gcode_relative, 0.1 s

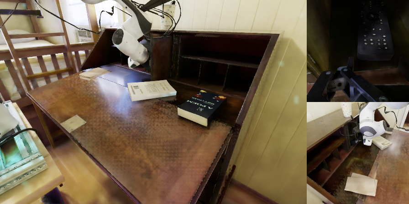R 754 -95 25, 78 -6 -62, -6 -100 2, 70. Camera 71 -657 292, 65 59 -48, 67 -74 -1

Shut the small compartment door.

G91 G1 X-9.3 Y1.8 Z2.9 A-0.1 B-0.1 C0.3 S69.2
